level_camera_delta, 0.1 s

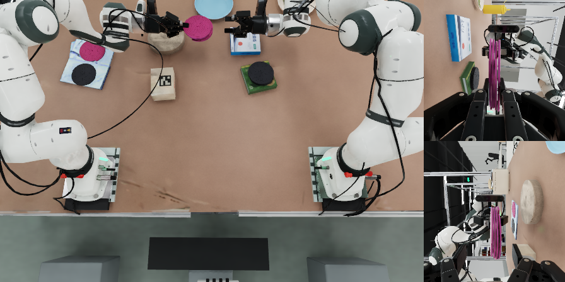R 59 951 818, -100 1 1, 1 100 0, 69. L -116 955 812, 100 9 -3, 9 -100 3, 17. Camera 1121, 0 96 29, 100 0 0

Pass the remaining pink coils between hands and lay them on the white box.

R501493497500500502501 L537490504503497496483
